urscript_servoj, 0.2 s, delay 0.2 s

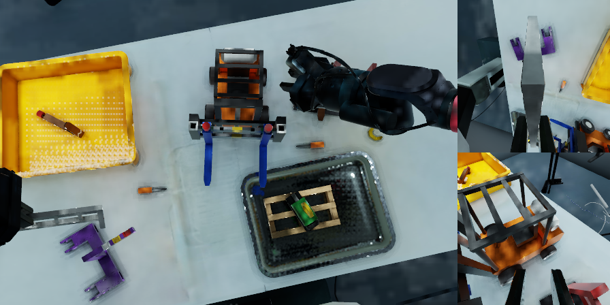R joints -87 -76 97 -97 -8 1 -14, 474 -176 185, 54 54 -65, 73 -69 3, 27. L joints -75 105 -53 -102 118 94 -26, 267 365 325, -28 -18 -94, 96 4 -29, 10. Camera 172 24 992, 20 -4 -98, -19 -98 0
servoj([-1.5143, -1.3199, 1.6878, -1.6933, -0.1395, 0.0218, -0.2471]) # right
rq_move(111) # right
servoj([-1.3013, 1.8322, -0.9245, -1.7762, 2.0636, 1.6381, -0.4534]) # left
rq_move(202) # left

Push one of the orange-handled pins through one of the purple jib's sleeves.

servoj([-1.3831, -1.2947, 1.7252, -1.4778, 0.2213, -0.3206, -0.2622]) # right
rq_move(105) # right
rq_move(255) # left
